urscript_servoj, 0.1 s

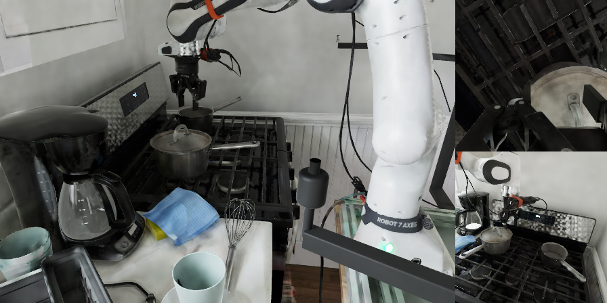R joints -24 19 -2 -95 0 116 -91, 596 -283 220, 2 -1 -100, -92 39 -3, 59. Camera 215 723 543, 22 -88 -42, -97 -24 0
servoj([-0.4150, 0.3314, -0.0265, -1.6650, -0.0053, 2.0228, -1.5913])
rq_move(82)

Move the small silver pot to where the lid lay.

servoj([-0.5536, 0.5785, -0.0539, -1.4331, 0.0245, 2.1228, -1.5785])
rq_move(80)
